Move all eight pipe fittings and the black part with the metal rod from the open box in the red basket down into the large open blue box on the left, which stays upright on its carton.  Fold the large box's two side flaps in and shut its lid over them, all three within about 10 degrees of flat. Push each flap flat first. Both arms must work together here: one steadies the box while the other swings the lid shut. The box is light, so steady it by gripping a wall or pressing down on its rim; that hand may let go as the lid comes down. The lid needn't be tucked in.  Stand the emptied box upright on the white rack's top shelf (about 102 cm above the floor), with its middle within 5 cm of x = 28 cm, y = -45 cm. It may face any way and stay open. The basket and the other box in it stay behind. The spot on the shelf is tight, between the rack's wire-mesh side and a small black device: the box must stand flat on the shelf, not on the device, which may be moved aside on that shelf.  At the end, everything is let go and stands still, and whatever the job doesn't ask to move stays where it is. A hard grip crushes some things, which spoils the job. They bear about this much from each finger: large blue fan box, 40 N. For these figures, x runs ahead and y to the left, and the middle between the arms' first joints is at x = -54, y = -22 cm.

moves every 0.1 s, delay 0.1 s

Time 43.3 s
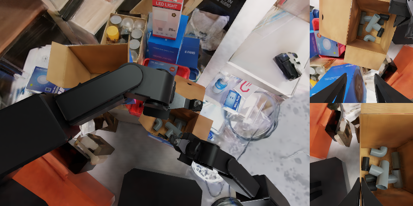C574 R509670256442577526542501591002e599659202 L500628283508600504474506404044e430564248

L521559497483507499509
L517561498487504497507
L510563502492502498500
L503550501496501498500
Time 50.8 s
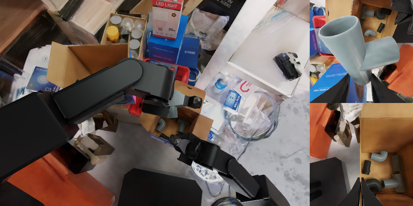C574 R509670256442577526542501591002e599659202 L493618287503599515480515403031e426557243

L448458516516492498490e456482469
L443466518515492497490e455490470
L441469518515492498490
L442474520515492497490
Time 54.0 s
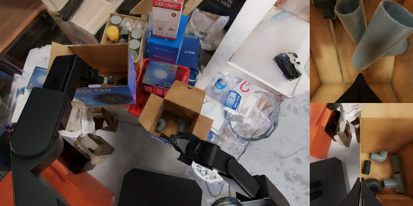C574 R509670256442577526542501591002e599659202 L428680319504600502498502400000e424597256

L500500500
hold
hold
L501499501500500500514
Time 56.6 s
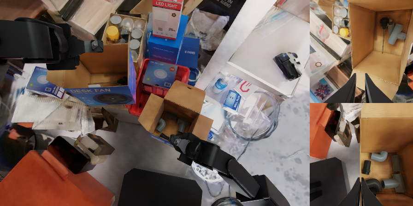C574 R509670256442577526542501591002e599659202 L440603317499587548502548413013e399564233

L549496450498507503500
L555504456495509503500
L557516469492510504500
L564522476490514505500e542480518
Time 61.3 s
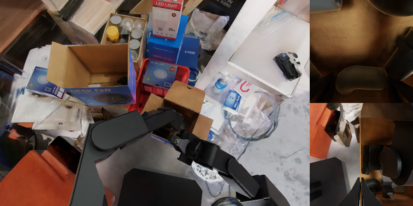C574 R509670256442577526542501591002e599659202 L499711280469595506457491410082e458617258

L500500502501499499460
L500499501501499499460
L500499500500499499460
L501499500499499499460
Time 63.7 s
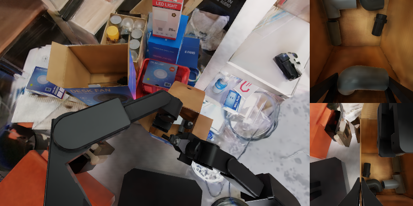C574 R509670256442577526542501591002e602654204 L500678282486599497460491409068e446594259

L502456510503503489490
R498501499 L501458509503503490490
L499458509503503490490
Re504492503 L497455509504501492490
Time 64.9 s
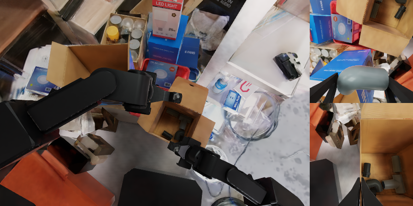C574 R509669254444574538543486589002e604653203 L482621294504595531485532406068e414565243

R500499502492499505499 L437472520515487499490
R507501515490501504499 L439487524509490499490
R513500526490504504499 L440494531506493500490
R511500521495504502499 L442501541503494500490
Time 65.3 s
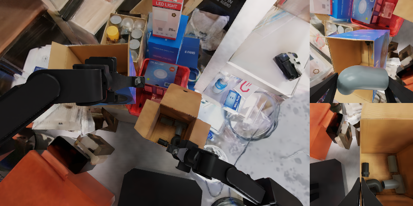C574 R508669252438574526539501592002e604653203 L457612304500587549498549413068e399564233

R508501514499504500499 L442508546500495499490
R504500508 L445523547497495499490
R503499507 L448531546495495500490
R503499507 L467547533491495500490
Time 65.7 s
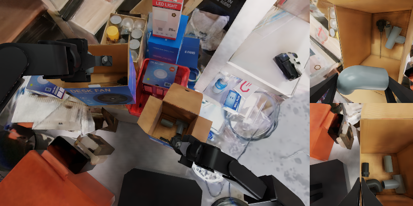C574 R509670254438575525540502591002e605652203 L438618319500588548499548412068e398568234

R503499507 L487557523488496500490e526529531
R502499505 L497566511486499503490e527533531
R502499504 L497566509487497502490
R501500502 L490558505489498507490
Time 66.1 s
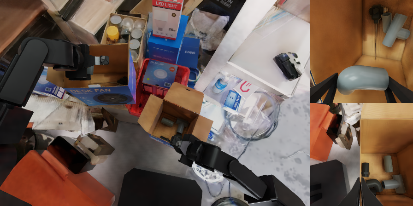C574 R509670255439574527541502591002e605652203 L431642326498595532501532405068e407579244

L487556503489498510490
L487554502492498511490
L486551503495498512490
L488540502497499511490
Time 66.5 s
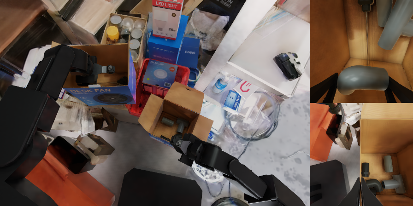C574 R509670256439574527542502591002e605652204 L426664327486597520500520402068e417589252

L490531503499499509490
L495520503500500507490
L497513501500500505490
L500506501500501503490
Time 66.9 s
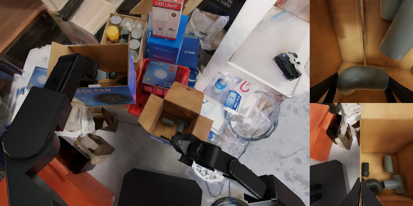C574 R509670256439574527542502591002e605652204 L423675327477596518499518402068e423595255

L501502501
L502501501
L502501501
L502501501
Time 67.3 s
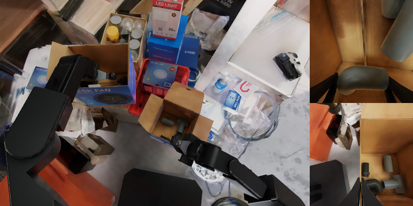C574 R509670256439574527542502591002e605652203 L422675327476595518499519402068e423596255

L502501501
L502501501
hold
hold
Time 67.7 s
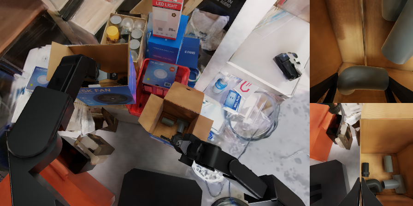C574 R509670256439574527542502591002e605652203 L423676328475595518498519402068e424596255

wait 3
L500503500
L501506500499500499490
L501507499
L501506500499500499490
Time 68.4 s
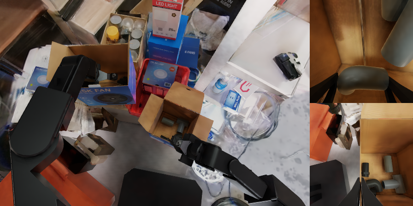C574 R509670256439574527542502591002e605652203 L423678327475595518498518402068e425597256

L501506500
L499506500499500499490
L501507499
L501507500498500499490
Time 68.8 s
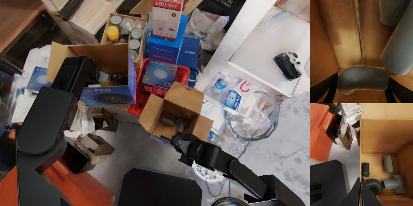C574 R509670256439574527542502591002e605652203 L423680327477596517498517401068e427598256

L501507500
L500503501
hold
hold
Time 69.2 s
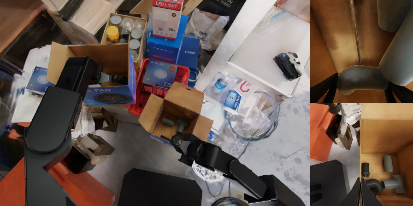C574 R509670256439574527542502591002e605652203 L424682327478596515497515401068e430600257

hold
hold
L500499501500500499514
L500499501500500499514
L497498501501500501513
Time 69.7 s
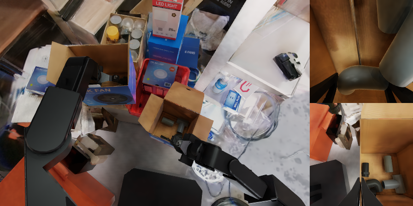C574 R509670256439574527542502591002e605652203 L424682327480597515498515401077e430600257

L498499500
L503500499
hold
hold
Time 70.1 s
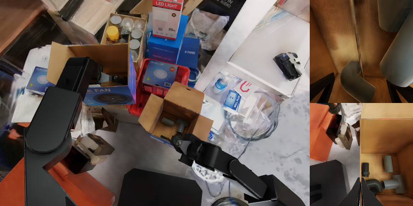C574 R509670256439574527542502591002e605652203 L424682327478596515497515401080e430600257

L501491500500499498500
L503483500501499497500
L507459503503500495500
L511440503504500492500
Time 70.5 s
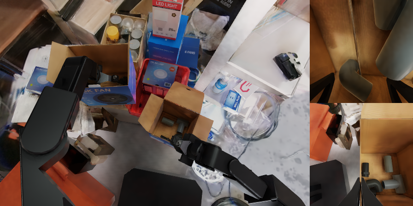C574 R509670256439574527542502591002e605652203 L424677326481597514499514401080e425596255

L515429506509500490500
L517429505511501489500
L515432500512503490500
L515430501514503491500
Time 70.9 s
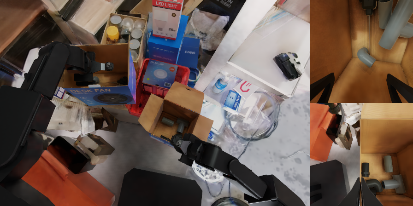C574 R509670256439574527542502591002e605652203 L429651327494596526503526404080e412584248

L513429496514503495500e466479475
L509429494514502498500e471482476
L521436484513503498500
L528442475511502500500
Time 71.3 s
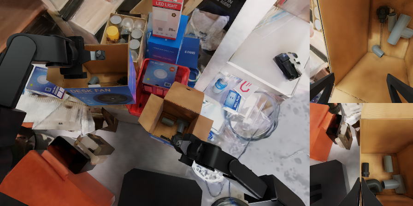C574 R509670256439574527542502591002e605652203 L431625325498590543506543410080e401576239

L543460462507504501500
L551474456504504500500
L557486454503506502500
L558489457503505502500
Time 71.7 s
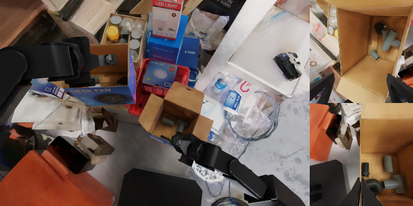C574 R509670256439574527542502591002e605652203 L446613312499587549507549413080e396571234

L563499462497509503500
L567506468493513505500
L571513478492513505500
L567521482491512505500e553482524
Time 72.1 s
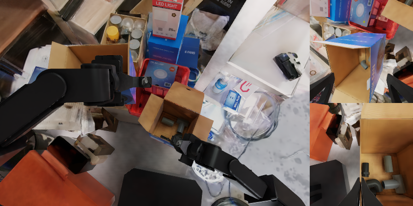C574 R509670256439574527542502591002e605652203 L469613299502590543497543410080e403568237

L559533485490511506500e555487523
L551538489490511508500
L544544492489512504482
L535559495488512504482
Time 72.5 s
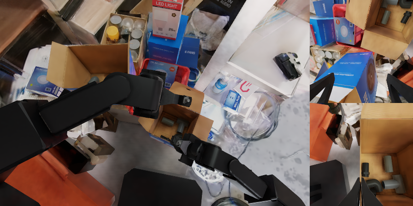C574 R509670256439574527542502591002e605652203 L496627291504596528475528407072e424566247

L525568496487512505476e540530523
L524566497488512504487e541534521
L517564500494507504491
L511565500497502502500
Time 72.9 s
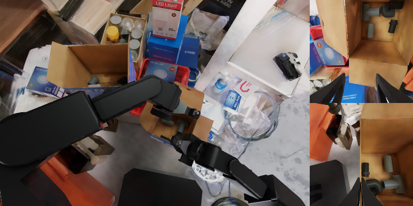C574 R509670256439574527542502591002e605652203 L505653289502599514458514410046e437578255

L504555496
L503545497500499501500e503535507
L504530498e502525504
L506520495
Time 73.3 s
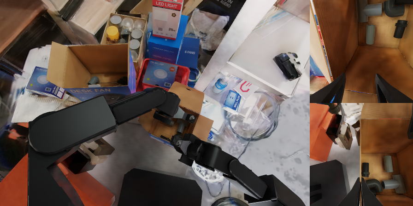C574 R509670256439574527542502591002e605652203 L504672288501599512458511410045e440590258

L505506500
L505501501
L505501500
L505501500
L505501500
L505501500
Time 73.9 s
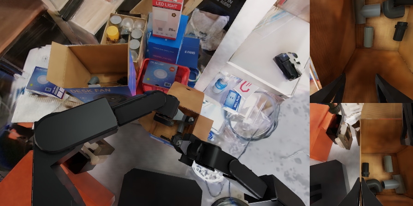C574 R509670256439574527542502591002e605652203 L504673288501599513459512410045e440593259

L504501500
L502501500
hold
hold
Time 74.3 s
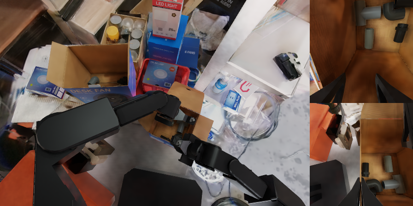C574 R509670256439574527542502591002e605652203 L505673288501599513458512410045e441593259

hold
L502505498
L503511497
L502525495
L501534495
L499540495
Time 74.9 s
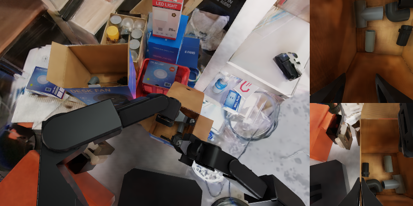C574 R509670256439574527542502591002e605652203 L506681288502599514458513410045e442598259

L499541497
L498541498499500502500
L496542497499500503500
L495538498499499504500e509528498
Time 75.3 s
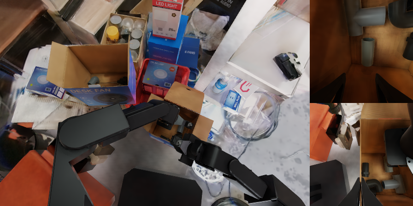C574 R509670256439574527542502591002e605652203 L507696287502599513458513410045e445608259

L495534499499499504500e508526498
L499526499
L500517501
L500510501
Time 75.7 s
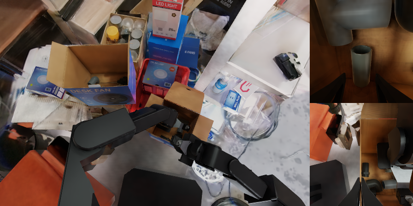C574 R509670256439574527542502591002e605652203 L506708286498599513457511410045e448616259

L498508500
L498505500
L498503500
L499501500500500501460
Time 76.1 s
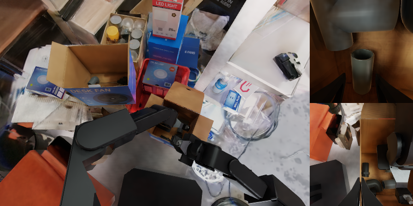C574 R509670256439574527542502591002e605652203 L506709287498599513458511410045e449618259

L499501499499500501460
L499501499499500500470
L498501500500500500474
L498501499500500501474
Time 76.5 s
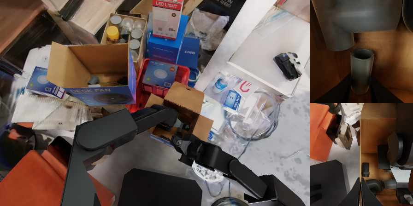C574 R509670256439574527542502591002e605652203 L507709287498599512458511410027e449618259

L498501499500500501474
L498501499
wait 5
L499495500
L500490500
L501474501500501498490
L500460504500501497490
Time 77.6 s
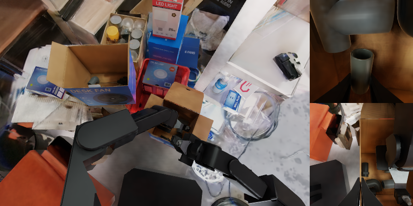C574 R509670256439574527542502591002e605652203 L506709285497599511458509410027e449616259

L499438511502500496490
L503425512503500496490
L506419510503501496490
L507420508502501496490e483462498
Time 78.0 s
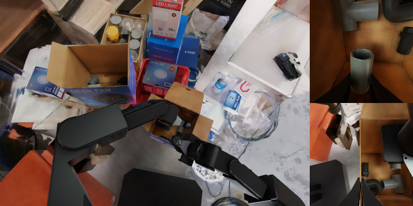C574 R509670256439574527542502591002e605652203 L505688286498600510458508409027e443605259

L505422508501501496490e486463496
L504423508500500495490
L496421513505497497490
L491422513508493497490
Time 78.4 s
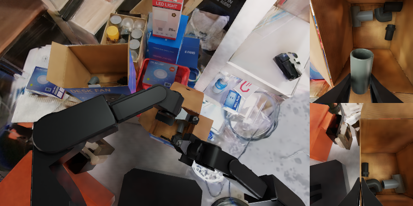C574 R509670256439574527542502591002e605651204 L505657287499600508459507409027e437588257

R504494504497500503499 L481426511512488496490
R507487508494500507499 L477428510515486496490e468447476
R511484516493501507499 L468433508515487495490e463449471
R512486520491502505499 L459438511516487497490
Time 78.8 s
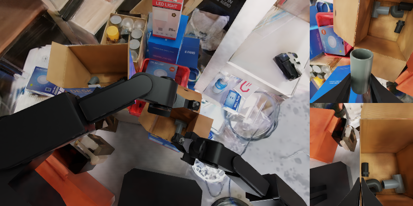C574 R510666256434572521540510591002e605650204 L498634291500597522477522405027e428573251

R505499508498502500499 L448455511513488496490
R498510497507502496499 L441465514512489495490
R490517481509499496499 L439470516512489494490e452489467
R487521473509496496499 L438471518513489494490e456492467
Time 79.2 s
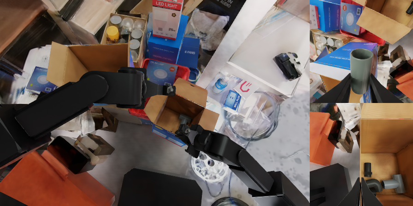C574 R513666261436572529545503589002e606649204 L474618298500591541498541409027e409565240

R491516478504496497499 L439479525509491497490
R495506487 L443490531505493496490
R497500493 L445500545503494498490
R497500494 L447507550500496498490
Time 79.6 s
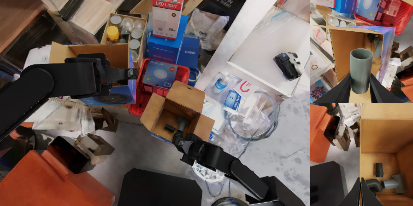C574 R511671257438573530543499590002e606652202 L455613307499587549504549413027e399565233

R497500495 L452525550496495498490
R497500495 L457535547494494499490
R498501496 L479550531491496500490
R498501497 L492559519488497499490e525532529
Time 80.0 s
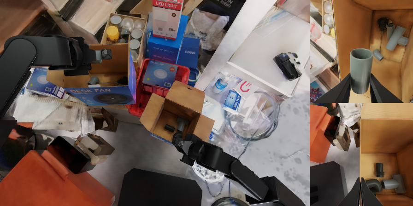C574 R510670256438572530542499591002e606652202 L437625324500590543507543410027e403571239

R499501498 L498564510488499498490e523536526
R499501498 L502560512490497494490
L501552511492498494490
L502552512493498493490
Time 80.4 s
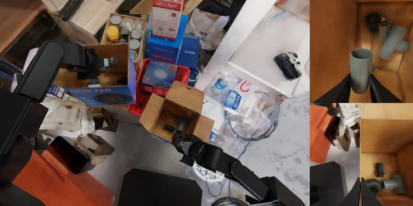C574 R510670256438572530542499591002e606652202 L436651327502596526507526404027e413584249

L502549511496498493490
L503544513501497493490
L503533512503497494490e511525506
L503528508502498495490
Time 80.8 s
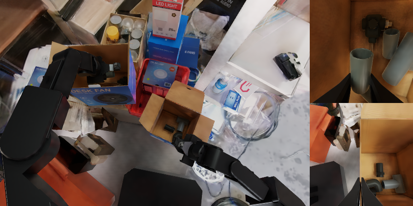C574 R510670256438572530542499591002e606652202 L437672331510597523509522403027e422595255

L508517507502499493490
L505509505
L503502505
L502500502
